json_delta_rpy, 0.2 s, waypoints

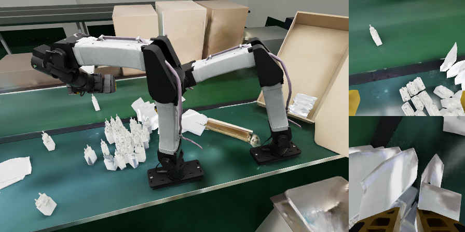R 244 210 106, 37 27 -89, -69 -55 -46, 13. L 265 442 263, 72 -14 -68, -18 -98 1, 94. Camera -361 305 613, 74 -19 -65, -24 -97 0

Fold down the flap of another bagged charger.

{"right": {"position": {"x": -1.2, "y": 0.0, "z": -4.7}, "rotation": {"roll": -0.1, "pitch": 0.9, "yaw": -0.3}, "grip": 0.28}, "left": {"position": {"x": 0.2, "y": -0.2, "z": -0.1}}}
